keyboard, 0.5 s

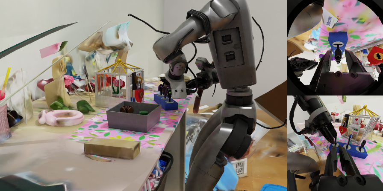R 163 291 1318, -84 14 -52, -52 -1 85, 7. L 97 315 1270, -11 83 55, -98 0 -19, 32. Camera 368, 0 24 97, 100 0 0

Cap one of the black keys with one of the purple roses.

L> d2 r13 s4
